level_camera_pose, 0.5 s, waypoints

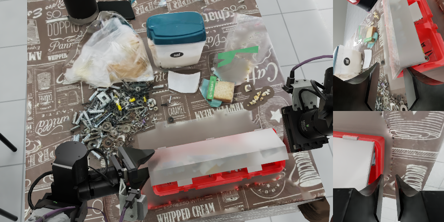R 268 810 313, -27 93 26, 95 20 24, 18. L -53 773 264, 92 26 30, 0 76 -65, 38. Camera 868, -2 89 45, 100 2 0
R567702328473593526595520524018 L487693316592526530500576435038

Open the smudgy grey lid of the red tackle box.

R568703328477594525596517523020 L487695316591527531500575433038
